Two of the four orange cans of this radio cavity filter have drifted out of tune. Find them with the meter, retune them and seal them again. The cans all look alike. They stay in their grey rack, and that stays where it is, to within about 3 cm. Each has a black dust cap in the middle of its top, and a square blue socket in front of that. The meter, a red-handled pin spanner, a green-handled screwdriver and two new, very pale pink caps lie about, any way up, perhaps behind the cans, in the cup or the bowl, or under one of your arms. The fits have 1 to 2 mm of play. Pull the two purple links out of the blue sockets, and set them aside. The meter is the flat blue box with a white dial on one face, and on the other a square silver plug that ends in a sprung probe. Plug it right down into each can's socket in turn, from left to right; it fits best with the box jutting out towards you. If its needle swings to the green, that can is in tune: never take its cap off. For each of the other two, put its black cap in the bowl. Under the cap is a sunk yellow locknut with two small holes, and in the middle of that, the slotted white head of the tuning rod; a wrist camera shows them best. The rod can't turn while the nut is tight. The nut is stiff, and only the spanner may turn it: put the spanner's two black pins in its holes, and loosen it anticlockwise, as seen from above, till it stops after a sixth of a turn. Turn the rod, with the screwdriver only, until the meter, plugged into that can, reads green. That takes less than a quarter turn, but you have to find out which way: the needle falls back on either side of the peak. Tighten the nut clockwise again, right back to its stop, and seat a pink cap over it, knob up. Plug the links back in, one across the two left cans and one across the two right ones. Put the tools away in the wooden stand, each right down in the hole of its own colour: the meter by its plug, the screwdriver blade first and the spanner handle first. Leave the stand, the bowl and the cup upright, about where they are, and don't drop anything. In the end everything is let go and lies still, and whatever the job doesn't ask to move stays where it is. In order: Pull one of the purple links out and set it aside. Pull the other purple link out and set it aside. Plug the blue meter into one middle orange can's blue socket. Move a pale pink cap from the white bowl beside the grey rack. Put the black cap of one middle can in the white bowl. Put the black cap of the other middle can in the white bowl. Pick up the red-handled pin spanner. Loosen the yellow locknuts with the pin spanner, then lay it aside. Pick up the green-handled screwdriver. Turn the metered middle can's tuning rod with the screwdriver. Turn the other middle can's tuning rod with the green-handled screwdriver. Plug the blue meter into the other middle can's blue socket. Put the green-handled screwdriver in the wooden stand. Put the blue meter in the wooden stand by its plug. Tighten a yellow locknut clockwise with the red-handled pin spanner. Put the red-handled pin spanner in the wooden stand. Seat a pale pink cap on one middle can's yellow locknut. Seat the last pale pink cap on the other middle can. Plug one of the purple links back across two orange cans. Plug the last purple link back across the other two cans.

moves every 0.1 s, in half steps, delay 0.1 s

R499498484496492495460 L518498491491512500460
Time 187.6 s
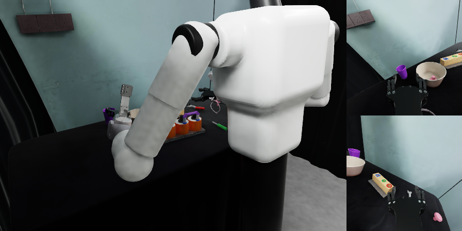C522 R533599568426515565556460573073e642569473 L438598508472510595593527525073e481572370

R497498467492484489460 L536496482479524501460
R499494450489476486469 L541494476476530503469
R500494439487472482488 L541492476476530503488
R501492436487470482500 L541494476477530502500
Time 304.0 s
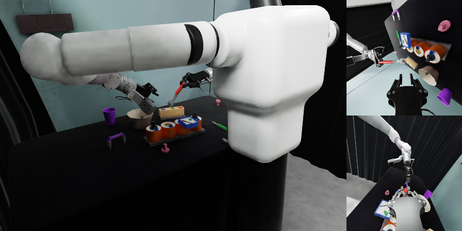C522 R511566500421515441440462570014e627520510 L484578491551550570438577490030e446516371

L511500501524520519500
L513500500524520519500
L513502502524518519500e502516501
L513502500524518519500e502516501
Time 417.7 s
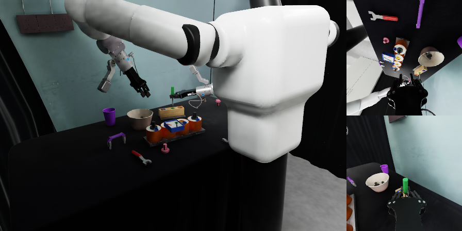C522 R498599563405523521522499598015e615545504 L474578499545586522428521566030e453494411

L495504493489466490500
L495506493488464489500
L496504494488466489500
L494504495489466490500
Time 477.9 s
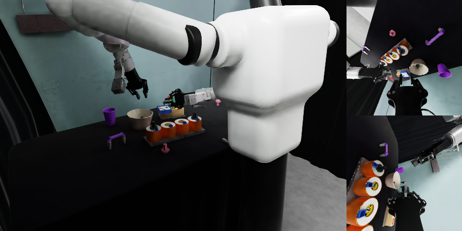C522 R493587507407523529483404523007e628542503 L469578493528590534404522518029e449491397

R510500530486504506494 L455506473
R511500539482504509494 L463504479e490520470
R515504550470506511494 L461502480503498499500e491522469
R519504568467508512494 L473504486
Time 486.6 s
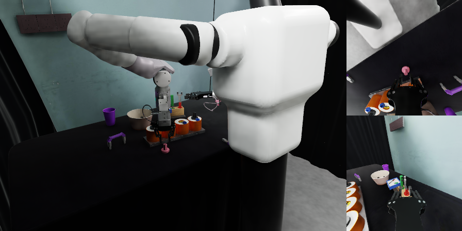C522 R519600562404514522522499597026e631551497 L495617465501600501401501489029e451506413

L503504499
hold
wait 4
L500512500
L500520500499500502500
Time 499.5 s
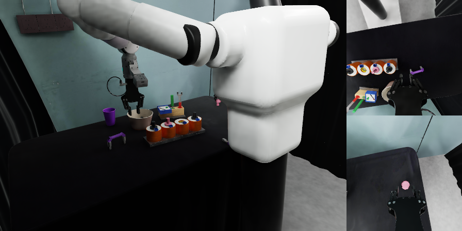C522 R573617602478584549591500541050e628539504 L464589475502600494411499454029e452491407

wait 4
R497510505
R495518511
R495520511
R496514512
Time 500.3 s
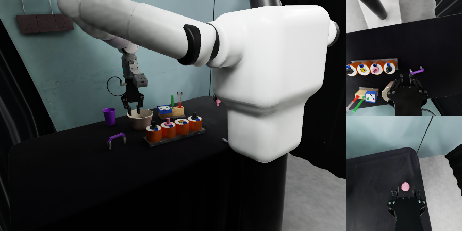C522 R573619604478584549591500541050e626540505 L464589475502600494411499454029e452491407

R497512510
R495512509
R497508505
R498508504
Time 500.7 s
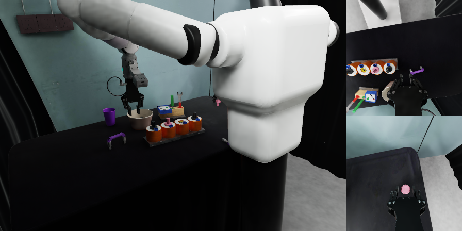C522 R572622606478584549591500541050e622540505 L464589475502600494411499454029e452491407

R499510506
R498508504
hold
hold
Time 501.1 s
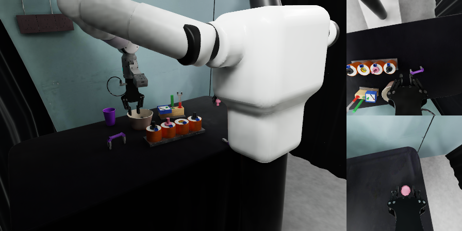C522 R572623606478584549591500541050e619541506 L464589475502600494411499454029e452491407

R500500500500500500460
R500500500500500500460
R500500500500500500462
R500500500500500500467
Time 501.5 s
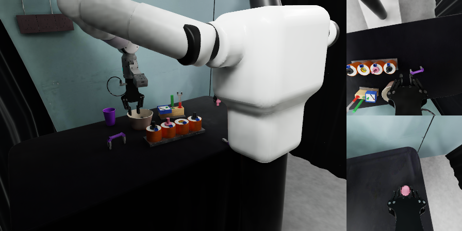C522 R572623606478584549591500541034e620541506 L464589475502600494411499454029e452491407

R500500500500500500467
R500500500500500500467
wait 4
R498470499 L504496509504494493500
R496440498 L510492516508488488500
R498444504 L506494514508490493500
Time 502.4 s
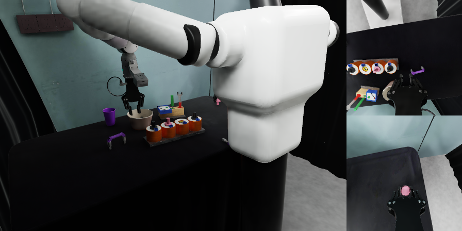C522 R571618606479585549591499541034e622540506 L465589476506600497413504451029e451492406

R487456486500498509490 L511494519509486491500
R473458464499498515490 L519490525513482484500
R477462466501498512490 L514492521512484486500e489518481
R473472460500496513490 L511494519509484487500
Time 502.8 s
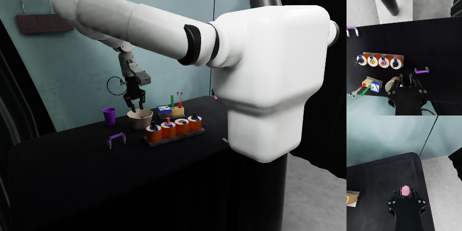C522 R567610602472583549591506542034e629538505 L467587480513599504418513444029e450493403

R464474452500496518490 L515494519508484484500
R462476447502494519490 L513492522508484484500
R476486463501496512490 L507494517505488489500
R479486462499498511490 L507494517505488489500
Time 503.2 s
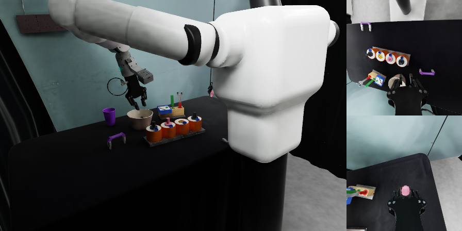C522 R559604593461578548588516545034e637539502 L470585483523597511426525437029e449495401

R469476455500496518490 L512492520507486486500
R462474447501494521490 L511492522508484484500
R478486464501498512490 L505494516505488489500
R474484462499496511490 L505494516504490488500
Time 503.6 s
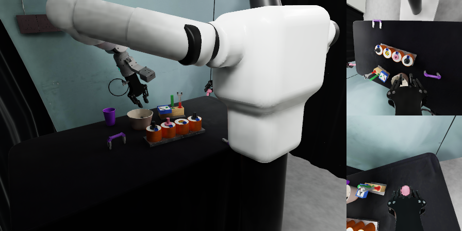C522 R552599585451573548584526547034e643539499 L473584487531593518435535432029e448496399

R465476453501496516490 L511492522506486483500
R460472446502496519490e523512480 L511492522506484483500
R477486461498496513490e514512485 L506496514504488488500
R476486463498496513490 L505494516504490488500
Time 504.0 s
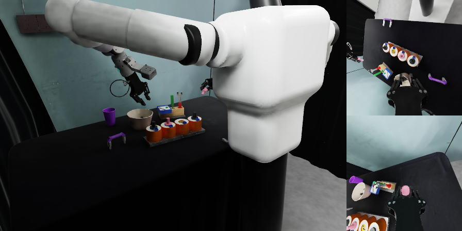C522 R544594575441566546579536550034e647540496 L475582491539589525446544428029e448498398

R469478455501496516490 L510492521504486484500
R457474442499494520490 L511492523505484480500
R475484460498496513490 L506496514505490487500
R474484462501498512490 L504496513502490487500
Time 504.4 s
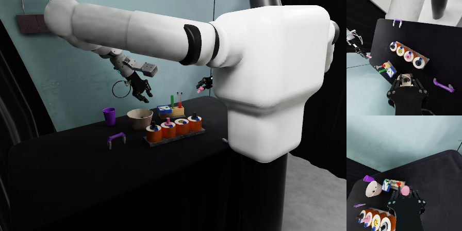C522 R538590567433559544573544552034e649541494 L478580494546583531456551426029e447500398

R466476456501498516490 L510490521502488483500
R457476442499494520490 L511492523503488481500
R474484462500496513490 L507496517502492487500
R474486462499496511490 L508496515502492487500
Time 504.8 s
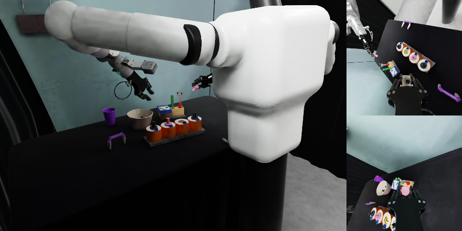C522 R531585559425551543566552554034e651543492 L480578497553577536468557424029e447502398

R465476453501496516490 L514492521503490481500e497522501
R457472442499494520490 L513492522502488479500
R472484459498496513490 L506498514500492487500
R473484461500496513490 L505496516500492487500
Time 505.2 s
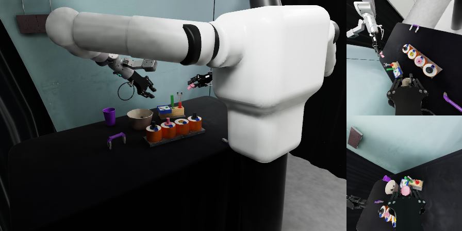C522 R524580550419542541559559555034e651545491 L482577501559570541480561424029e447505398

R464476452500496518490 L511492522501490480500
R456474442499494520490 L513492522502490479500
R469484460500496513490 L509496513501494485500
R471486460498496513490e490526488 L509496513501494485500
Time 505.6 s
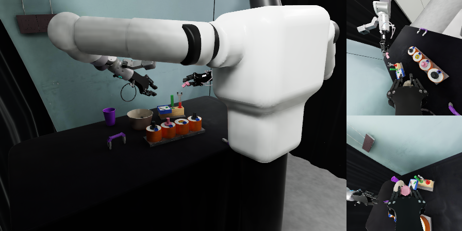C522 R516575541413531539549566557034e650549489 L484575505565561545494564423029e447508400

R464478452498494517490 L512492520501492480500
R456472442499494520490 L513494522499492479500
R471482460500496513490 L510496516498496486500
R477488466499496511490 L514494521499494479500
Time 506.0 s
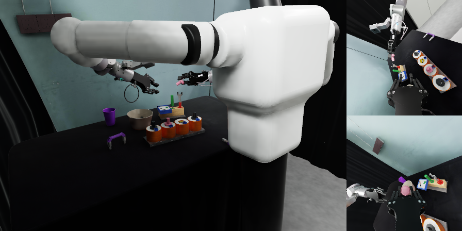C522 R509570532409521536539571559034e647553487 L487573508570552549506564423029e447511402

R478486469499498511490 L519488528500490469500
R484492474499498506490 L522490531498490465500
R495500488 L521490533497492462500
L525494531498496470500
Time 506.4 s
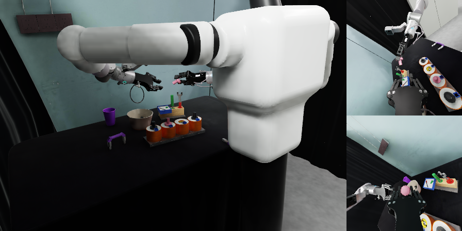C522 R506568529408516535535572559034e646555487 L490569514577535553525560424029e448515405

L523502525497498479500
L520498522497498483500
L512500515497498487500
L512504511
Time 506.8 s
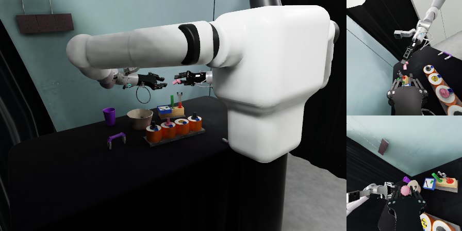C522 R506568528408516535536572559034e646555487 L494568519580524555535555424029e450520410

L513506509
L513504509
L513506509
L515506510
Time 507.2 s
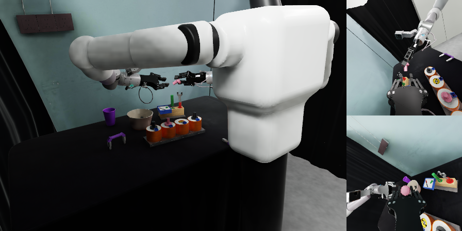C522 R506568528408516535536572559034e646555487 L497568520581523555536554424029e451522412

L513506509
L506504505e504512502
L501502503e503512499
hold
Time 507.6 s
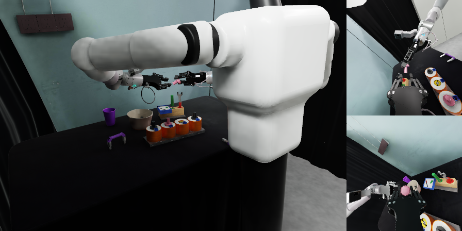C522 R506568528408516535536572559034e646555487 L499569521581523554536554424029e452522413

L497504501
L497504501
hold
hold
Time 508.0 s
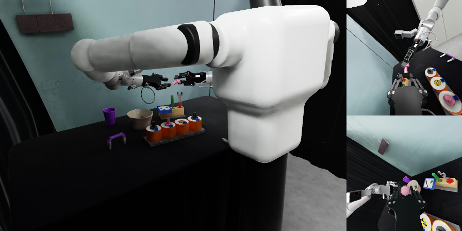C522 R506568528408516535536572559034e646555487 L498569522581523555536554424029e452523412

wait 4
L514502507
L526506515
L523504512
L518504509501500498500
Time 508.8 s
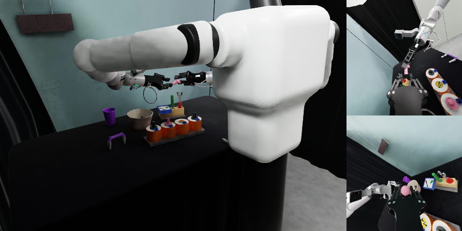C522 R506568528408516535536572559034e646555487 L501570523581523555537554424029e453524414

L514504512
L517504511
L513502509
L512502508
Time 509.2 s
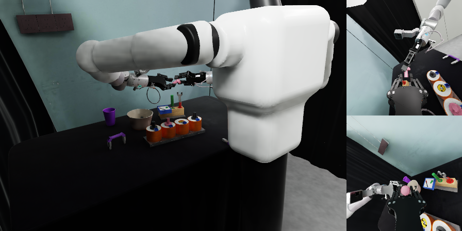C522 R506568528408516535536572559034e646555487 L505570526581522555537554424029e454524416

L510504507
L510504507
L512504508
L506502505
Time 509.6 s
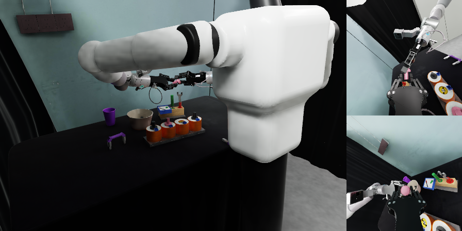C522 R506568528408516535536572559034e646555487 L506571527581522555537554424029e455525417

hold
L500500500499500497470
L500500500499500497470
L500500500500500500483
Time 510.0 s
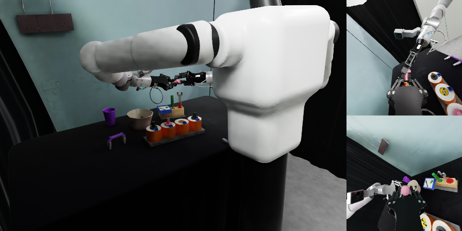C522 R506568528408516535536572559034e646555487 L507571527581521555538553424015e455525418

L500498500502500501487
L500500500500500500487
L500498500500500500487
hold
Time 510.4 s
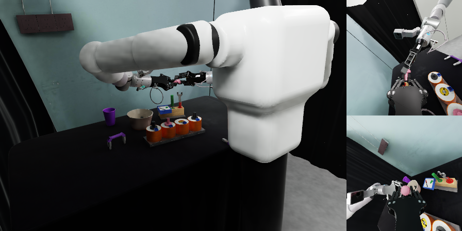C522 R506568528408516535536572559034e646555487 L507571527581521555537553424014e455525418

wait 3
R500500500500500500517
R500500500500500500517
R500500500500500500514
hold
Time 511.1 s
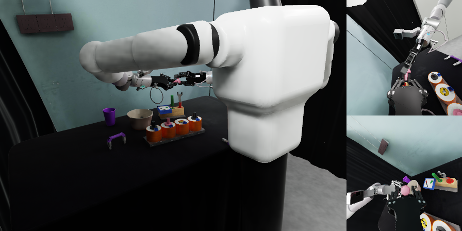C522 R506568528408516535536572559048e646555486 L507571527581521555537553424014e455525418

hold
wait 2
R514496494
R530494490
R550492490
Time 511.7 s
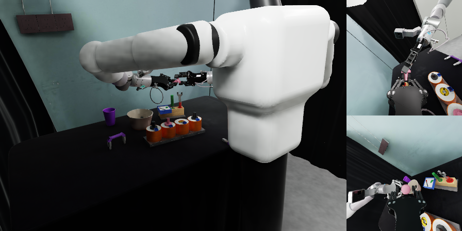C522 R509567527408516535535573559049e649553486 L507571527581521555537553424014e455525418

R561492491
R566498511 L502506496504498509490
R567502532 L501512494511496519490
R564504542 L503510490512498520490
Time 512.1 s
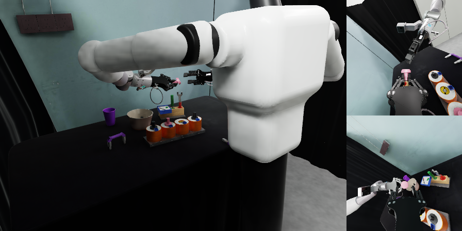C522 R519566527407516534534573559049e658546484 L507572527579524557536557426014e454524417

R563506543 L505508491512498520490
R563506543 L505510491514496521490
R563506543 L505508489512498520490
R553506536 L505512487514498525490
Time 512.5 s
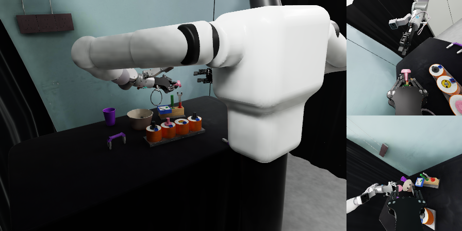C522 R533566536407515535534573559049e665535482 L508575525573531561526570434014e452521412

R544506529 L505514487518496531490
R525504517 L508516484515498532490
R510502507 L507514486515498532490
L506512488516498535490
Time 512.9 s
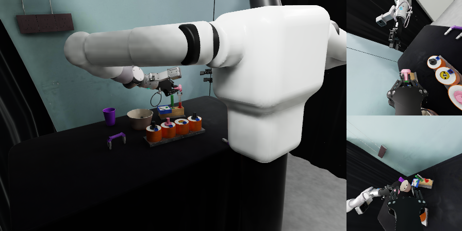C522 R538567539408516535535572559049e668530482 L508578523564539567511581443014e450518409

L508514484514500534490
L510514485511502535490e494494486
L507516486511502535490e496496489
L509514487511502535490
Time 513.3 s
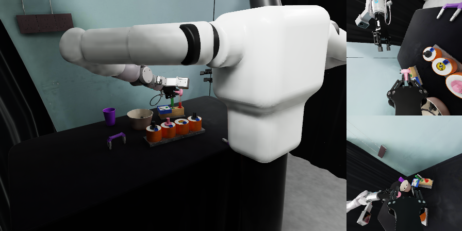C522 R538567539408516535535572559049e668530482 L509582521550548572485587453013e449515406

L507516486510502537490
L507516486509502536490
L508518484507504535490
L511518483506504537490
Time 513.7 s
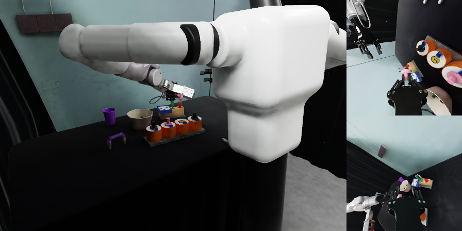C522 R538567539408516535535572559049e668530482 L509585518537554575461583459014e449513406

L510518485506504537490
L513518484506506537490
L510518485505504538490
L510518485503504538490
